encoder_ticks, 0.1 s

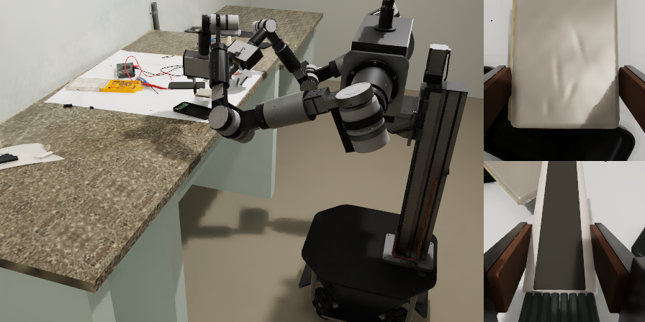R joints 150 -96 -103 -84 45 90 -22, 652 -26 66, 43 74 -51, 87 -49 1, 32. L joints -155 -96 136 -86 -50 110 12, 662 130 62, 17 -29 -94, -97 -21 -11, 60. Torso joints 488. Base. Camera -20 1672 778, 28 -81 -51, -94 -33 0
3756,954,881,1096,2561,3075,1796,32,280,956,3593,1074,1474,3299,2187,60,488,0,0,2048

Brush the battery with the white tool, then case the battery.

3764,931,863,1122,2484,3025,1845,25,305,944,3581,1014,1539,3346,2017,48,488,0,0,2048
